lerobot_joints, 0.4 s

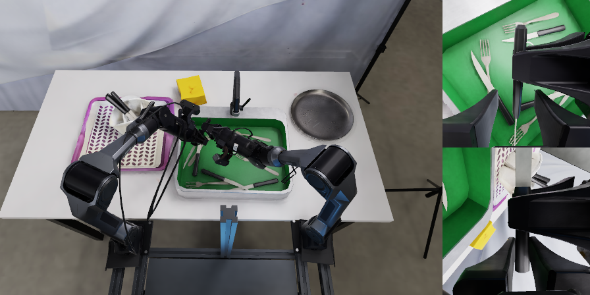R joints 50 102 -43 -11 -39 -109, 330 43 179, 62 74 -25, -21 47 86, 16. L joints -27 92 -64 -28 47 28, 303 72 161, 19 -45 -87, -62 -74 25, 42. Camera -170 3 974, 47 -1 -88, -2 -100 0
{"right_j1.pos": 50.0, "right_j2.pos": 102.0, "right_j3.pos": -43.4, "right_j4.pos": -11.2, "right_j5.pos": -38.9, "right_j6.pos": -108.7, "right_grip.pos": 16, "left_j1.pos": -27.5, "left_j2.pos": 92.3, "left_j3.pos": -63.9, "left_j4.pos": -28.1, "left_j5.pos": 47.3, "left_j6.pos": 28.1, "left_grip.pos": 43}

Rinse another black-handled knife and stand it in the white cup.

{"right_j1.pos": 50.0, "right_j2.pos": 102.0, "right_j3.pos": -43.4, "right_j4.pos": -11.2, "right_j5.pos": -38.9, "right_j6.pos": -108.7, "right_grip.pos": 0, "left_j1.pos": -27.5, "left_j2.pos": 92.3, "left_j3.pos": -63.9, "left_j4.pos": -28.2, "left_j5.pos": 47.3, "left_j6.pos": 28.2, "left_grip.pos": 0}
